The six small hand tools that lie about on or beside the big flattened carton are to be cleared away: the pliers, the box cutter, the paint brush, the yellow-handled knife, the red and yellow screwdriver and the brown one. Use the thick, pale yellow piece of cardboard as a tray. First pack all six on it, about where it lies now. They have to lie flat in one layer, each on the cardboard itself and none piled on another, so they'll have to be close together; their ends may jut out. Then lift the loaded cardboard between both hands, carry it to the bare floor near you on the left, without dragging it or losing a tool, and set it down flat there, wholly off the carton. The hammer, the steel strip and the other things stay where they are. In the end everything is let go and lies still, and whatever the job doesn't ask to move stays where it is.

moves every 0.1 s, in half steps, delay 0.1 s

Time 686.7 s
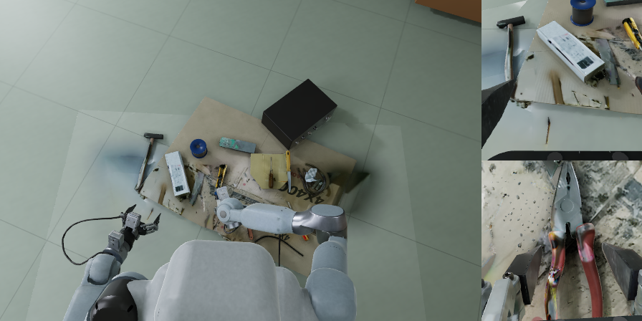C570 R485863327489596524594502534050e570749286 L416812317525559577595503468102e393728178

R502502496498500498460e497494510 L546522534490498503494
R502502498500498498460 L562518545494500500492
R500502498500498500460 L558522543492500500495
R502482498 L560524541490500501492
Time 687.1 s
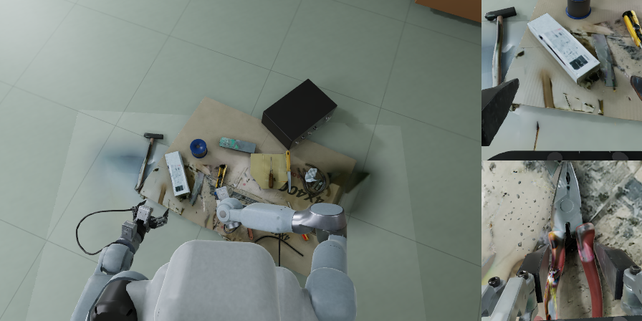C570 R485863327489596524594502534043e570748287 L424818323522565573595502469094e394736184

R502464498 L556522543492498502494
R498440506 L558524543492498502492
R495424510 L558526541490498501495
R509430522 L556524543490498501493
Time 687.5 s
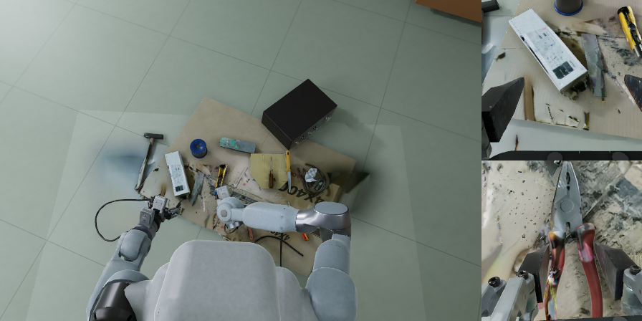C570 R486856325490597523594502534043e574746288 L435823331520570568595502470086e397747194

R524442531502502502490 L556524543492500502495e515546563
R544466546504508500490 L556524543492500502492e514542567
R549484550506510500490 L556528539490500503494
R553494551506508502490 L558526541490498501492
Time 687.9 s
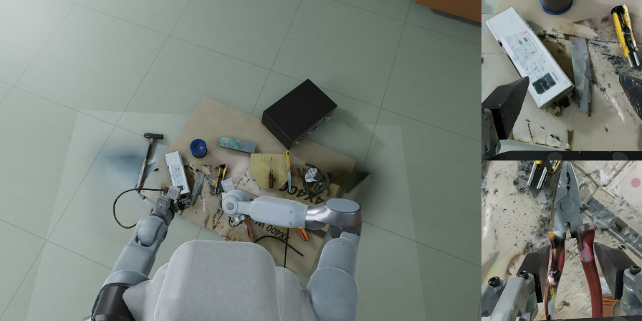C570 R492848331490596525595502531043e580742289 L445828339518575563596502471078e401756207

R555494553504508502490e530470508 L556526541490498501495
R559494555504508500490e529468511 L554526541490498503493e448502615
R555494555506508500490 L550528541490502507495
R557496553504508500490 L558528541490502505492
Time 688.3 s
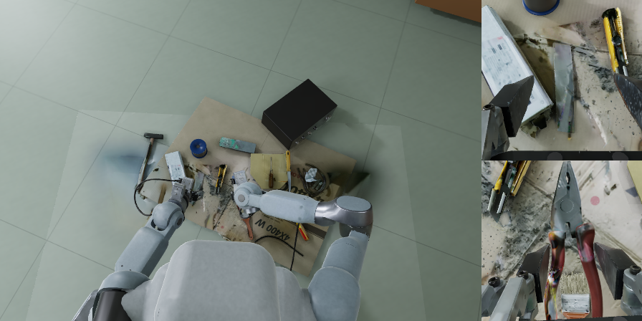C570 R503847340490596527596502527043e586738290 L456834347516580558597500474070e400761224

R557494553504508500490 L554528539490500505494
R557492557506508500490 L550528541490500505492
R555494555504508500490 L552528541490500505495
R557494553504508500490 L552528541490500505491
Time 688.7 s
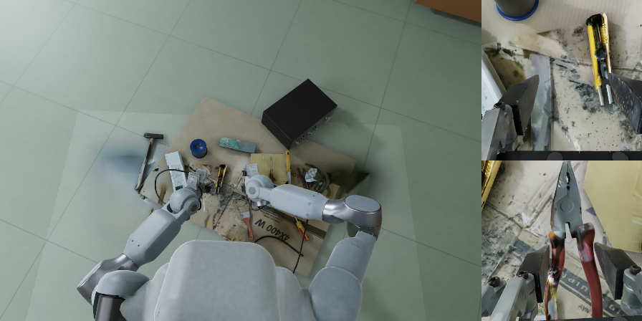C570 R514848349492595530598502522043e591734289 L467839354514585552597500475062e400762245

R557492555504508500490 L550528539486500505493
R559494555504508500490 L544532538486498505492e531490597
R557492557506508500490 L540532540490498507500
R559492557506508500490e513474509 L529542525492500504500
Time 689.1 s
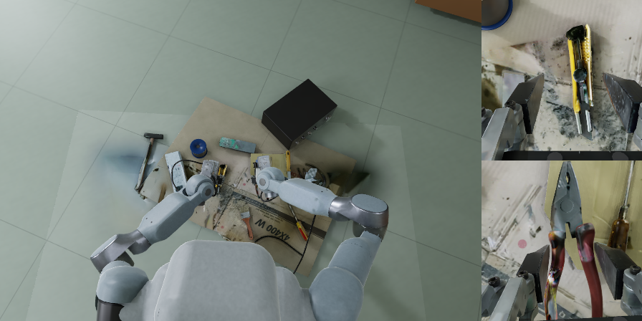C570 R525848358493595532599502517043e594732289 L478845362511589544597500476052e406761263

R557494555504508502490e511474511 L517550513492500502500e522490547
R559494555504508500490 L498534506e498482540
R555494547504508498490 L494510506
R538494534 L494500504
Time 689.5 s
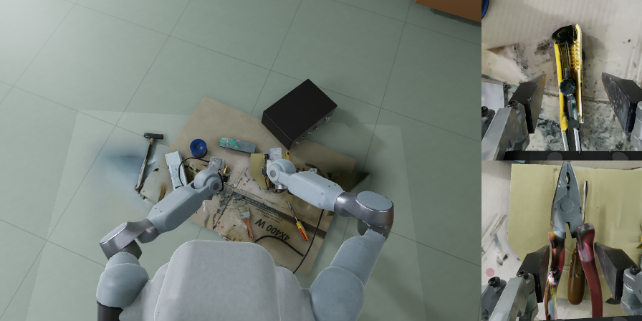C570 R536848367494594534599502512043e596728290 L482852364510591540597500476051e411760271

R530492531504504500490
R526492531 Le481478529
R526492529 Le476472535
R521492525502504500490 L494498504
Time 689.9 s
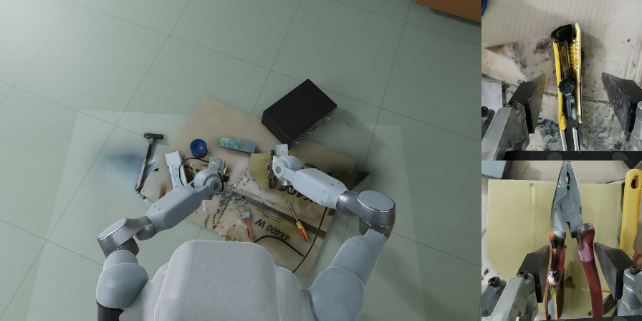C570 R541848372495593535599502510043e596727290 L481852364510591540597500476051e409758274

R517492523e501482512
R513492519e501480514 L502502496e485478527
R511492519504500500490 Le482470535
R509494518 L492498504
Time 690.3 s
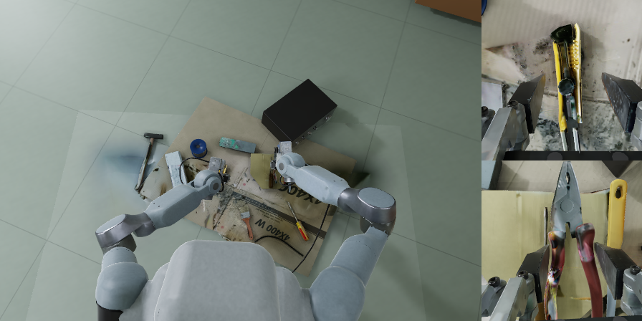C570 R545847374495593536600502508043e597725291 L482852364510591540597500476051e408756277

R511494515
R513492515502502500490 L498504496
R507492512 Le489478525
R503494510 Le489480525
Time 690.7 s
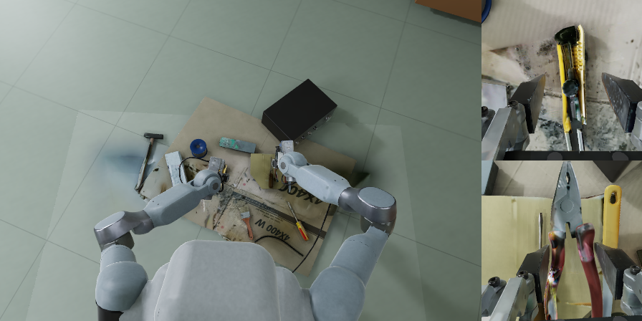C570 R546848376495593536600502508043e597725291 L481852364510591540597500476051e407754279

R501492510 L496498504
R500492508
R498492508
R498492508
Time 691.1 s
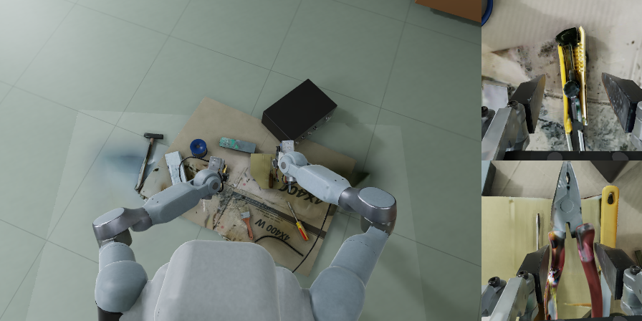C570 R547848376496593536600502508043e597725291 L481852364510591540597500476051e406752281

R498494506
R498498504
hold
hold
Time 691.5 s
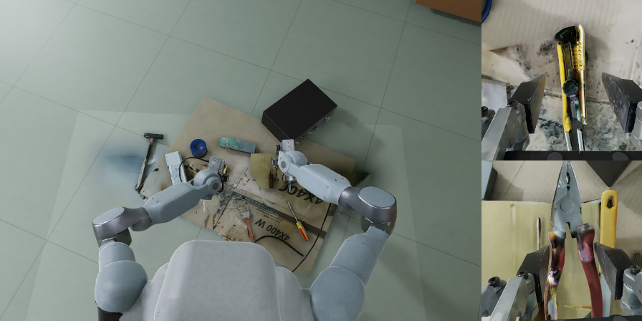C570 R547847377495593537600502508043e596725292 L481852364510591540597500476051e406752282

hold
R500514504500502500490 L500514502
R500530508 L502528504
R502542502 L502538500
R506546496 L502540498
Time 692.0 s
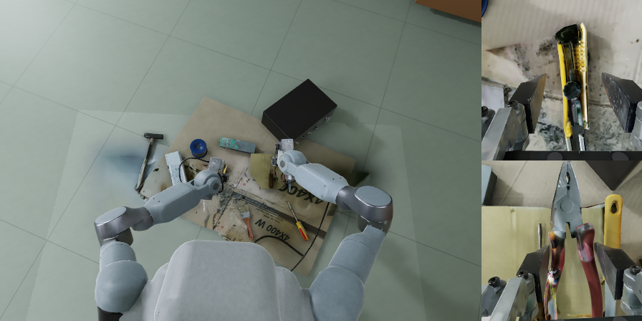C570 R546850379495593538600502507043e594726292 L481856365510591541597500476051e407752282

R506534494 L500536498e511496513
R504524494 L500530496e509494514
R502518496 L500514502502500500460
R502518496 L502504500502500500460
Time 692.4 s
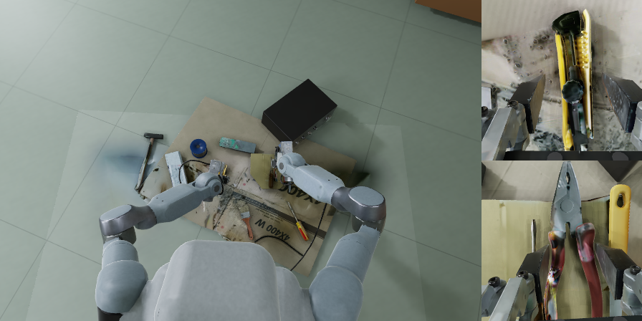C570 R547855379496593537600502507043e591729293 L481862365509591541597500477046e409752284

R502514494500500500514 L504502496500500500460
R502508496500500500507 L504502496498500500473
R502504496500500500505 L504502496498500500472e500496506
R502504494 L504502496498502500472
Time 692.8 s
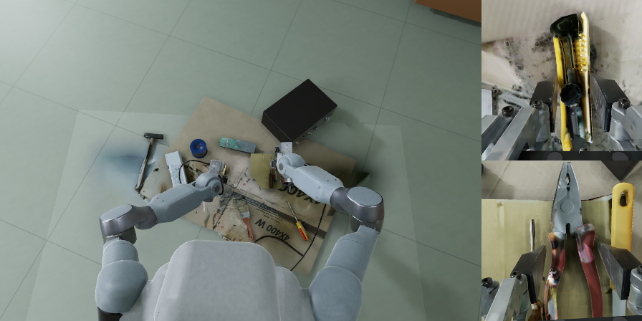C570 R546856379495592538600502507050e591730293 L481862365509591541597501477028e409752284

R502506494 L504502496
R504506494 L502502498
R504484496 L502482498
R502464498 L502462498
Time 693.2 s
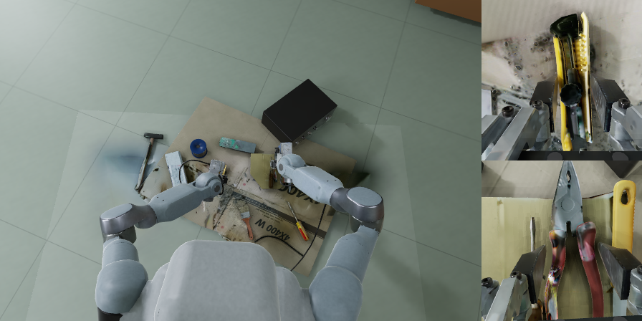C570 R547856378495593538600502507050e591729292 L481862365509591540597501476028e409751285

R502444492 L502436504
R499434484 L507422510
R506456462498494500500 L531432518506496496490
R509480445496490500500 L551448523506494492490e515490523
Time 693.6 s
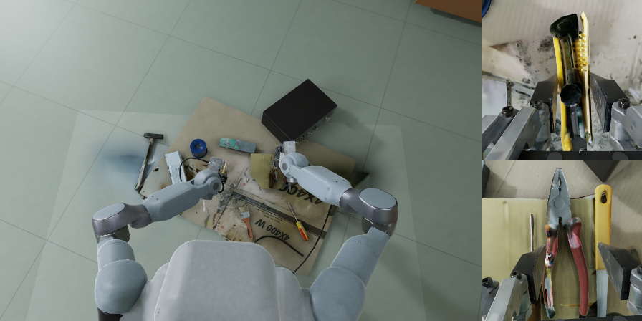C570 R549847375496593537600502507050e598725290 L481851364509591540597501477028e406749285

R516498431494490498500 L567472525506492492490e535498526
R518502429494490498500 L566486531506492494490
R514502429494490498500 L567498525504490492490
R516504427494490500500 L562498529506488494490
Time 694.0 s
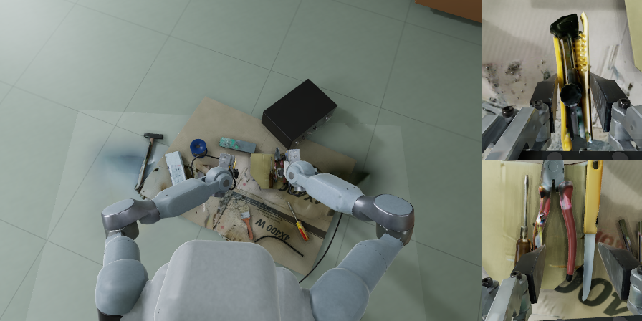C570 R552845363495594534599501513050e606721284 L495847368512589543598495482028e413750288

R516506427494490500500 L562498531506488494490
R518506425494492498500 L563500527504490494490
R514506425494492498500 L560500529504490494490
R514504427494492500500 L560496531506490494490
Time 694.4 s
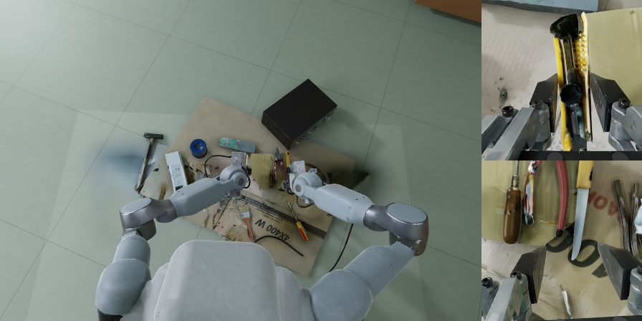C570 R557846349493595531598501519050e613718278 L509847372514588546599490489028e425753290

R518504429494492500500 L549496527506490494490
R518504429496490500500 L539498524504492496490
R516504427494490500500 L515498517
R516506425494492498500 L501494512
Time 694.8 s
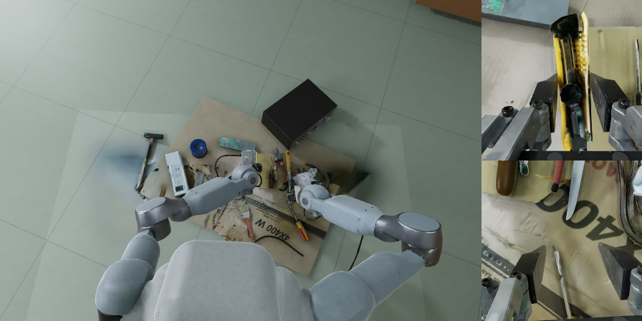C570 R561846336492596527597501525050e619714271 L519848375515586549599486494028e435754291

R516504427494492498500 L495494510
R516504425494492500500 L495494510
R518504427494492500500 L495494510
R518506425494492498500 L497494510e495488514
